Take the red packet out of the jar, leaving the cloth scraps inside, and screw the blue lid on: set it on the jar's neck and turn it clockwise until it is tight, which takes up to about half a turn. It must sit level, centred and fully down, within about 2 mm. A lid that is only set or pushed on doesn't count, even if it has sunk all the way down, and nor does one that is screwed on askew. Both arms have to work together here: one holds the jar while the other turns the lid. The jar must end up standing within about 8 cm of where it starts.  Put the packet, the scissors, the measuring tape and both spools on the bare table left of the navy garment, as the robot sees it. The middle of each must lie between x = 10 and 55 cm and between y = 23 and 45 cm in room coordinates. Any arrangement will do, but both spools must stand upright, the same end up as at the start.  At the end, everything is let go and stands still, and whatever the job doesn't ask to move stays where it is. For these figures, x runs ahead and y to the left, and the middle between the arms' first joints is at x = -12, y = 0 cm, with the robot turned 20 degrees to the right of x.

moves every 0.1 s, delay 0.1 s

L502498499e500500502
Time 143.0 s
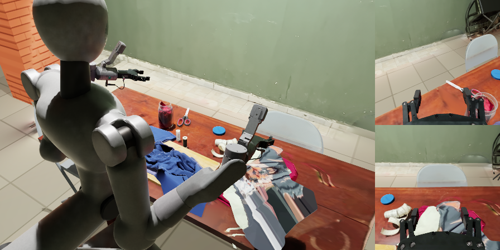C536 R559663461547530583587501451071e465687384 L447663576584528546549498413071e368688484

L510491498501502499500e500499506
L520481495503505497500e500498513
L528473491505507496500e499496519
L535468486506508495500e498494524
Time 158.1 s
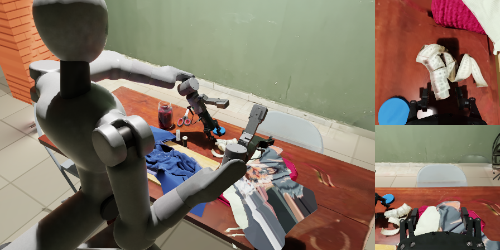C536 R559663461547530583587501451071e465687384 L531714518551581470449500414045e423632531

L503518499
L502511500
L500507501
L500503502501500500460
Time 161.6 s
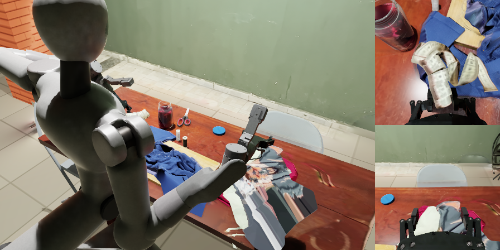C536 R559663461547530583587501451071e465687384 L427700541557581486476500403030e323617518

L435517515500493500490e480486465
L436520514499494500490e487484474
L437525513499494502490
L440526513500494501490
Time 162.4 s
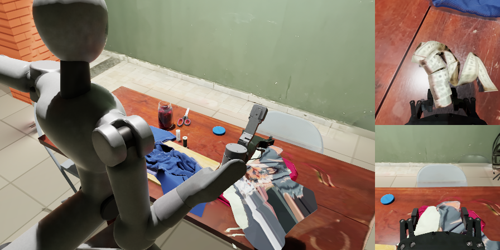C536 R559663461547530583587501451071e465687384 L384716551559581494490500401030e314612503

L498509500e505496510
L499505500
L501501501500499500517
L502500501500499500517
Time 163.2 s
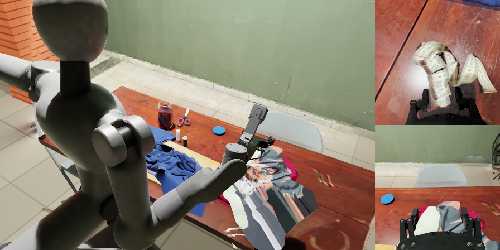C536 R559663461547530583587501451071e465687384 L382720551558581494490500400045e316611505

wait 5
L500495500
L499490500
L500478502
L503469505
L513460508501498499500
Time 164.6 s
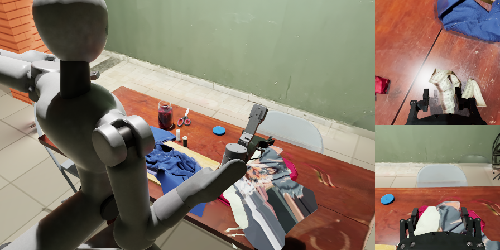C536 R559663461547530583587501451071e465687384 L393698554559581497495500400042e313609500

L562491482500498499500
L566495477
L565497476500499499500
L566497476500499500500
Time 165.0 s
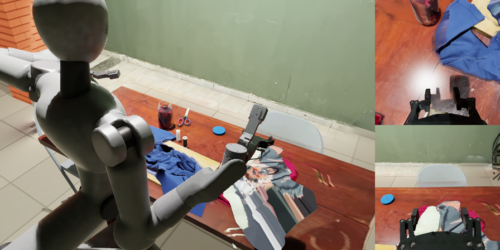C536 R559663461547530583587501451071e465687384 L417695548559581500500500400038e318612509

L566497476500499500500
L566497476
L565499476500500500500
L565503477500499500500
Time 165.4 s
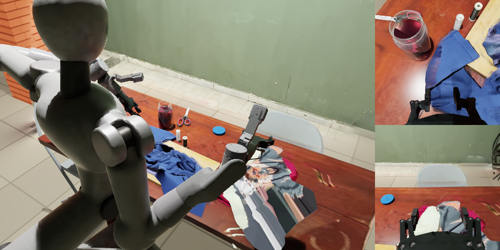C536 R559663461547530583587501451071e465687384 L444695539558581502503500400038e331618526

L565507478501499500500
L561513480500499500500
L559517480500499500500
L547518485e550526512
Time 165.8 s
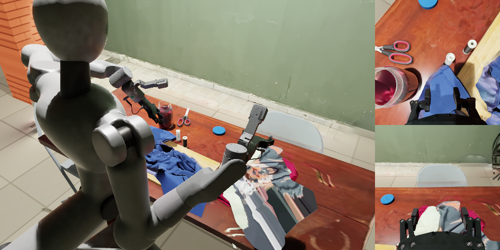C536 R559663461547530583587501451071e465687384 L470698531558581504507500400038e354626541

L537517486499499500500e539524505
L520514493
L509510496
L502505501
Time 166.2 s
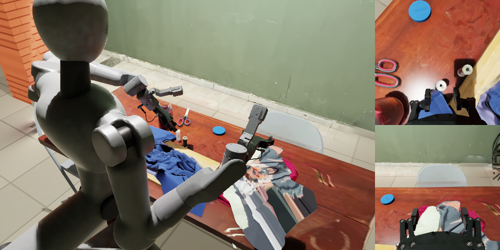C536 R559663461547530583587501451071e465687384 L483704527559581504508500400038e369633544

L500503500
hold
hold
L500505500
L502508500
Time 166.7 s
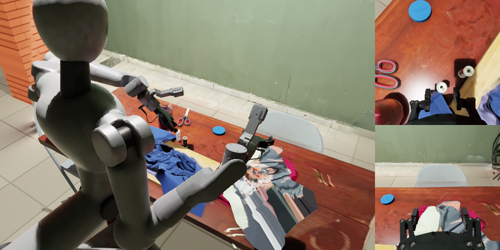C536 R559663461547530583587501451071e465687384 L483705527559581505508500400038e370634544

L504515500
L505521500
L503521499
L503518499
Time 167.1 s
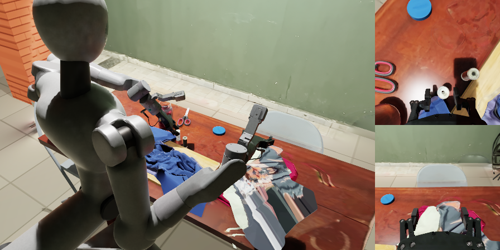C536 R559663461547530583587501451071e465687384 L485711527559581505508500400038e372636543

L502512500
L500507499
L500503500500500500462
L500501500500500500462
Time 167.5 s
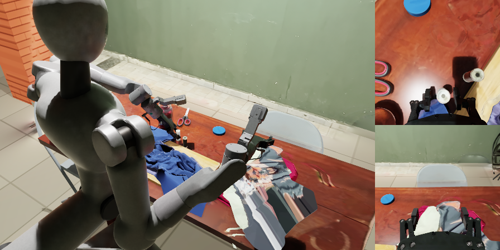C536 R559663461547530583587501451071e465687384 L486715527559581505509500400032e374638543

L499501500500501500474
L499501499500501500481
L499501500500500500481
L499501501500500500481
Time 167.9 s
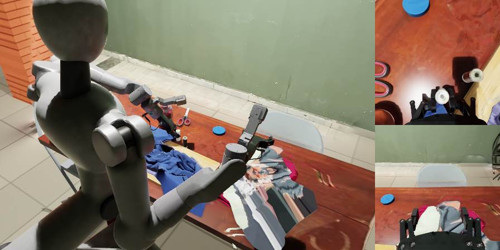C536 R559663461547530583587501451071e465687384 L486715527559581504508500400019e374638543

hold
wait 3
L499497500
L499493500
L497483502
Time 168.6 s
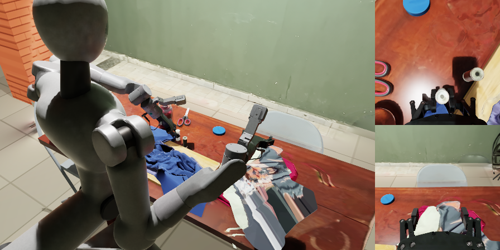C536 R559663461547530583587501451071e465687384 L485715527558581504508500400019e373637543

L495473504
L486463509501501499490
L479457511
L471454517501502499490
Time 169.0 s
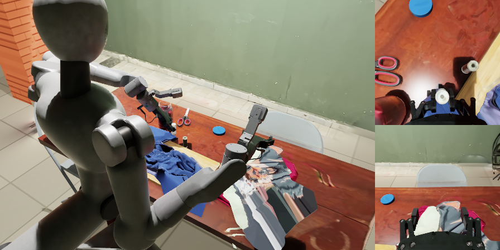C536 R559663461547530583587501451071e465687384 L480705529557582504507500400019e366632543

L466455520500503498490
L462464528501502498490
L461474532501502499490
L461489537501502499490
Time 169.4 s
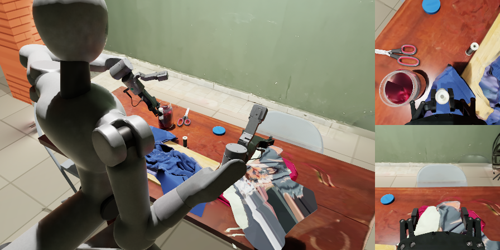C536 R559663461547530583587501451071e465687384 L465690538558581501502499400019e349623539

L460498543501502499490
L458508546500502500490
L459510548
L458512547500501500490
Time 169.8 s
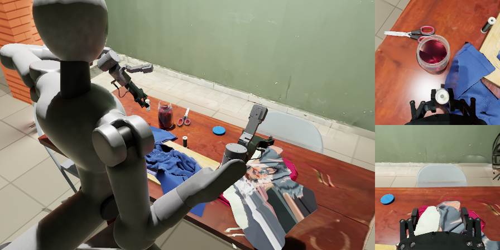C536 R559663461547530583587501451071e465687384 L448690555559581499498500400019e337620532

L458513547500502500490
L460517547500502500490
L462520546500502500490
L467526540500502500490
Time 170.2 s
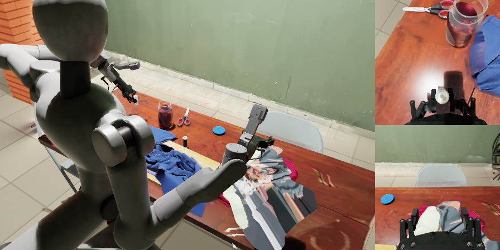C536 R559663461547530583587501451071e465687384 L431697574559581497494500400019e334619529

L473530536500502500490
L480531526
L487530519500501501490
L495523509
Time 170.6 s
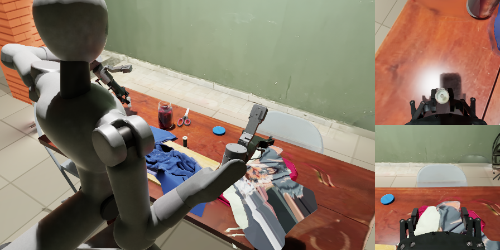C536 R559663461547530583587501451071e465687384 L420708587559581496492501400019e338622533

L500516503
L502509501
L503504500
L504501500500501499519
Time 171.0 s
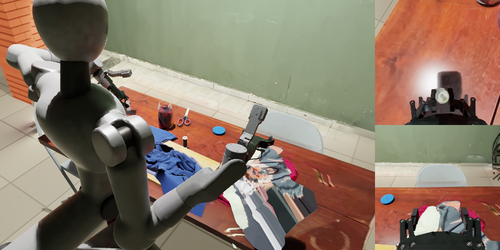C536 R559663461547530583587501451071e465687384 L418714589558581495491500400019e341624535

L504500499500501499520
L503499499500501500517
L503499499500501500505
L504498499
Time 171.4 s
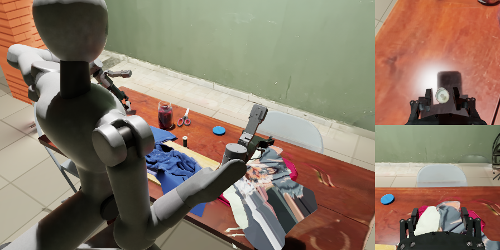C536 R559663461547530583587501451071e465687384 L418715589558581495491500400037e342624535

L503499499
L502499499
L502499500
hold
